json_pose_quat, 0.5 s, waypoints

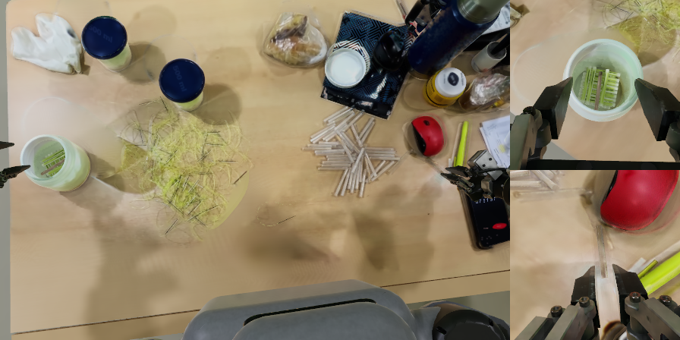R 275 -430 21, 38 33 -87, 65 -76 0, 17. L 393 482 201, 29 -46 -84, -85 -53 0, 56. Camera 166 41 1046, 17 -2 -99, -13 -99 0
{"right": {"position": [0.275, -0.430, 0.021], "rotation": [0.091, -0.907, -0.334, -0.242], "gripper": 0.017}, "left": {"position": [0.393, 0.482, 0.201], "rotation": [0.139, 0.840, -0.463, 0.247], "gripper": 0.056}}

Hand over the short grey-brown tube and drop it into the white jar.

{"right": {"position": [0.278, -0.427, 0.011], "rotation": [0.091, -0.906, -0.334, -0.243]}, "left": {"position": [0.394, 0.482, 0.201], "rotation": [0.140, 0.840, -0.463, 0.247]}}
